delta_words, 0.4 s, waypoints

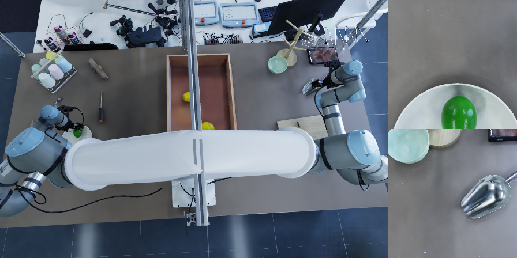R 742 1392 706, -6 99 16, 100 5 3, 88. L -761 1556 493, 0 100 0, 100 0 4, 88. Camera 1633, 0 95 31, 100 0 0

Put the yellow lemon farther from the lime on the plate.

L right 116 up 17 away 105 cw 19 tipleft 1
